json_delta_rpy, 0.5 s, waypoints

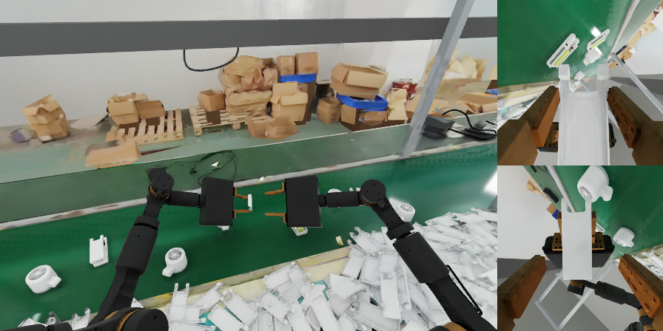R 598 -52 169, 25 92 -30, -77 0 -63, 55. L 635 19 132, 32 -87 -38, 76 0 65, 36. Base. Camera 54 1 654, 84 1 -54, 1 -100 -1

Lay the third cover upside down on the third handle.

{"right": {"position": {"x": 0.0, "y": 0.1, "z": -0.1}, "grip": 0.78}, "left": {"grip": 0.34}, "base": {"forward": -6.2, "left": 23.0, "turn_left": 2.8}}
